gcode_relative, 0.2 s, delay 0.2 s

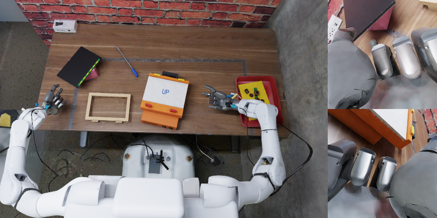R 529 -248 130, 38 93 0, -1 0 100, 92, tips -33 -105 249, -33 -214 250, -3 -137 150, 18 -140 143, 34 -152 127. L 533 547 123, 93 -37 -8, -9 0 -100, 33, tips -47 144 238, -45 185 237, -19 146 142, 0 150 132, 19 159 122. Camera 29 -29 1306, 32 0 -95, 3 -100 1

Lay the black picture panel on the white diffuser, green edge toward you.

T1 G91 G1 X0.0 Y0.0 Z0.0 A0.0 B0.0 C0.0 S93.9
T2 G91 G1 X16.9 Y-10.2 Z-14.6 A-0.3 B-0.1 C1.2 S36.2
